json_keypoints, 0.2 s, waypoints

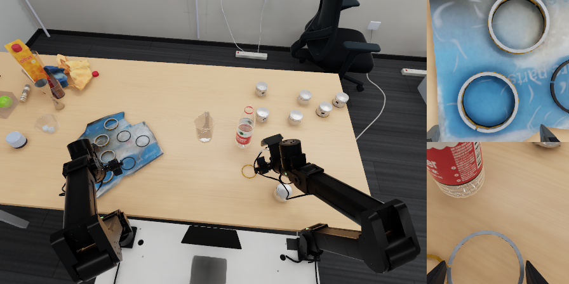R 302 -177 64, 66 28 -70, 41 -91 3, 57. L 191 415 57, 36 22 -91, 52 -86 0, 72. Camera -158 1 867, 54 3 -84, 6 -100 1
{"right": {"points": [223.1, -210.4, 147.2, 286.7, -142.1, 62.6, 318.2, -211.8, 64.6]}, "left": {"points": [147.7, 389.1, 165.6, 214.8, 376.1, 56.7, 167.1, 454.8, 56.9]}}

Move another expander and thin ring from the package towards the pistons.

{"right": {"points": [254.6, -244.3, 156.5, 331.3, -189.5, 75.3, 350.5, -252.0, 77.7]}, "left": {"points": [147.3, 388.3, 165.4, 214.4, 374.9, 56.6, 166.7, 454.0, 56.6]}}
